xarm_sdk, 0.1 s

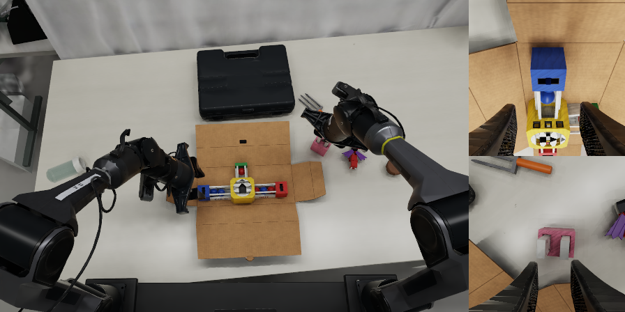R 370 -221 117, 28 -3 -96, -52 -85 -12, 25. L 257 97 84, 1 -42 -91, 100 4 -1, 48. Camera -2 1 868, 39 1 -92, -1 -100 -2
right.set_servo_cartesian([369.5, -220.9, 116.7, -172.8, -14.5, -33.4])
right.set_gripper_position(210)
left.set_servo_cartesian([257.2, 97.4, 83.8, -179.5, 25.0, 92.7])
left.set_gripper_position(411)

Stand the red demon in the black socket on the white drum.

right.set_servo_cartesian([339.8, -257.3, 109.7, -161.4, -23.2, -29.6])
right.set_gripper_position(303)
left.set_servo_cartesian([257.0, 97.5, 83.8, -179.4, 24.9, 92.7])
left.set_gripper_position(412)
